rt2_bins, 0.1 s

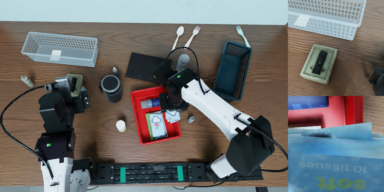R 245 -78 125, -1 -1 -100, 11 -99 1, 52. L 269 292 240, 84 14 -53, 16 -99 -2, 92. Camera 4 45 891, 36 -2 -93, -1 -100 2

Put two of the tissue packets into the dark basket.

0 142 107 130 127 129 119 151 128 128 128 128 128 128 0
